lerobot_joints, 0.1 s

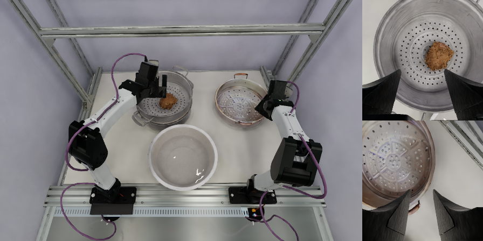R joints -11 85 61 -29 11 27, 359 -388 144, 55 -28 -78, -61 -78 -15, 41. L joints -27 99 89 -34 -16 -15, 433 131 216, 74 -6 -67, -9 -100 -1, 84. Camera -165 -16 953, 51 2 -86, 1 -100 -2
{"right_j1.pos": -10.9, "right_j2.pos": 84.8, "right_j3.pos": 61.2, "right_j4.pos": -29.0, "right_j5.pos": 10.6, "right_j6.pos": 26.8, "right_grip.pos": 49, "left_j1.pos": -27.2, "left_j2.pos": 99.1, "left_j3.pos": 89.2, "left_j4.pos": -33.7, "left_j5.pos": -15.9, "left_j6.pos": -14.7, "left_grip.pos": 100}

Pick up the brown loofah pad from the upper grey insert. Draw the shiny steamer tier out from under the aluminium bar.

{"right_j1.pos": -11.6, "right_j2.pos": 87.8, "right_j3.pos": 64.5, "right_j4.pos": -30.8, "right_j5.pos": 13.7, "right_j6.pos": 28.2, "right_grip.pos": 48, "left_j1.pos": -28.2, "left_j2.pos": 104.3, "left_j3.pos": 98.1, "left_j4.pos": -40.9, "left_j5.pos": -14.0, "left_j6.pos": -15.7, "left_grip.pos": 100}
